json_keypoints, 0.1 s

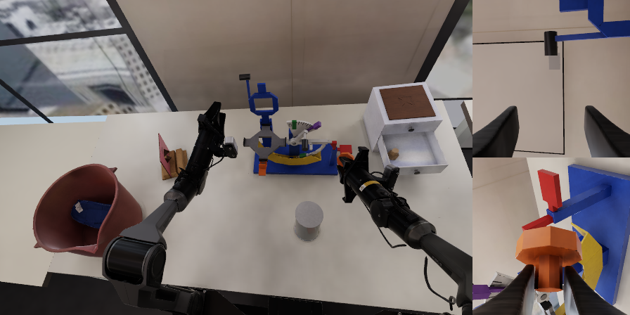R 399 -135 174, 82 30 -49, -55 16 -82, 19. L 482 216 323, 96 -23 14, 14 2 -99, 52. Camera -6 1 892, 50 22 -84, 12 -98 -18
{"right": {"points": [300.9, -170.7, 233.4, 410.0, -138.4, 190.4, 388.2, -131.9, 158.2]}, "left": {"points": [366.3, 244.1, 306.4, 487.1, 216.9, 287.2, 476.7, 215.8, 358.5]}}

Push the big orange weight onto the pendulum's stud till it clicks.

{"right": {"points": [290.5, -154.4, 219.2, 397.0, -112.5, 181.7, 388.8, -112.8, 163.5]}, "left": {"points": [366.5, 244.1, 306.4, 487.3, 217.0, 287.5, 476.9, 215.9, 358.4]}}
